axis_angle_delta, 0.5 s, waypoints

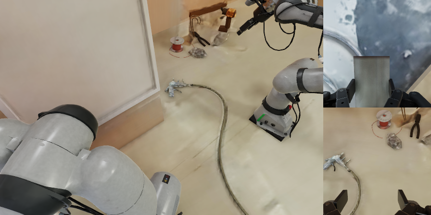R 345 -498 399, 48 0 -88, -2 -100 -1, 90. L 467 785 82, -1 3 -100, 55 -83 -2, 61. Camera -89 489 945, 47 -42 -78, -67 -74 0

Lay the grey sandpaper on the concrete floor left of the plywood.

left position: 6.9 1.7 -4.7; rotation: -0.97 -0.15 0.19 1.4; gripper: 3.6
